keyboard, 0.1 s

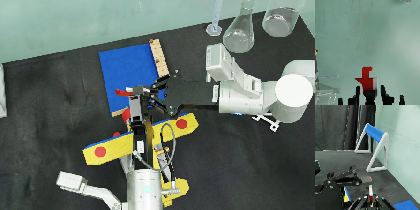R -23 592 393, -98 14 15, 13 -19 97, 5. L -29 595 380, -4 -16 99, -19 -97 -16, 41. Camera 821, 0 85 53, 100 0 0

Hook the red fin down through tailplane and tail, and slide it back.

R> x5 L> a1 f1 s9
